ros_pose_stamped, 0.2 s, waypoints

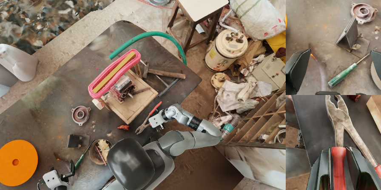R 116 -146 33, 18 67 -72, 98 -22 4, 19. L 223 288 141, 76 -28 -59, -32 -95 4, 82. Camera 66 -58 1008, 20 -15 -97, -64 -77 -1
right_pose: {position: {x: 0.1164, y: -0.1461, z: 0.0332}, orientation: {x: -0.720, y: -0.586, z: -0.301, w: 0.217}}
right_gripper: {position: 0.0189}
left_pose: {position: {x: 0.2232, y: 0.2877, z: 0.1410}, orientation: {x: 0.880, y: -0.138, z: 0.447, w: 0.090}}
left_gripper: {position: 0.0818}

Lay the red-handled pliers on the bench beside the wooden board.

right_pose: {position: {x: 0.1124, y: -0.1414, z: 0.0270}, orientation: {x: -0.719, y: -0.585, z: -0.301, w: 0.225}}
right_gripper: {position: 0.0000}
left_pose: {position: {x: 0.2233, y: 0.2878, z: 0.1411}, orientation: {x: 0.880, y: -0.138, z: 0.447, w: 0.089}}
